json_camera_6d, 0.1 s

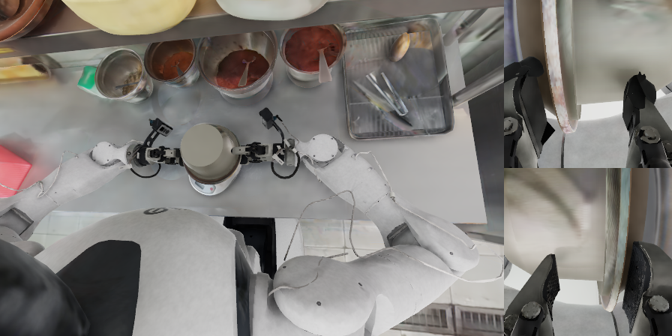R -48 -46 627, -99 -2 17, 16 15 97, 46. L -212 -40 650, 99 -1 -14, -14 -15 -98, 50. Camera 696, -15 -17 -97
{"right": {"position": [-0.048, -0.046, 0.627], "rotation": [0.044, -0.988, 0.145, 0.165, 0.151, 0.975], "gripper": 0.046}, "left": {"position": [-0.212, -0.040, 0.650], "rotation": [0.011, -0.988, 0.153, -0.145, -0.153, -0.978], "gripper": 0.050}}

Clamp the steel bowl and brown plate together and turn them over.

{"right": {"position": [-0.057, -0.037, 0.629], "rotation": [0.028, -0.986, 0.164, 0.154, 0.166, 0.974], "gripper": 0.041}, "left": {"position": [-0.205, -0.035, 0.652], "rotation": [0.025, -0.987, 0.161, -0.152, -0.163, -0.975], "gripper": 0.045}}
